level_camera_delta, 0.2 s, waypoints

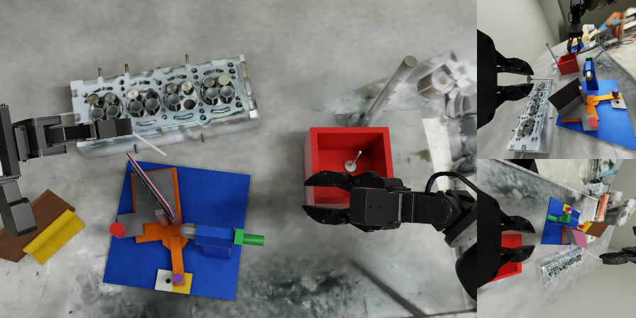R 128 840 215, -67 69 26, 6 -30 95, 33. L -190 742 301, 72 59 37, -68 71 18, 22. Camera 993, 0 95 32, 100 0 0

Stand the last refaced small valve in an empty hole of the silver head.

R540489549490523492501 L503499562520512535478
